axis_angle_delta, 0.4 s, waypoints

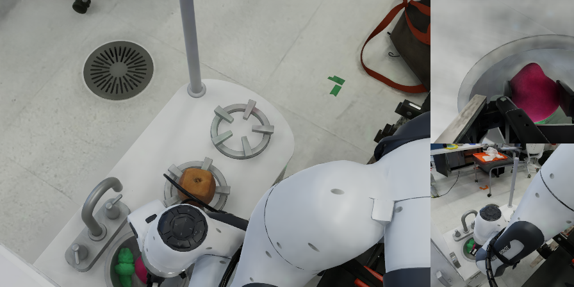R 597 264 -11, 20 9 -98, -42 91 0, 52. Camera 363 382 1061, 25 -35 -90, -81 -59 0

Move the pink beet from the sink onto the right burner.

position: 0.1 -1.0 12.8; rotation: -0.39 0.55 -0.74 1.3; gripper: 1.2
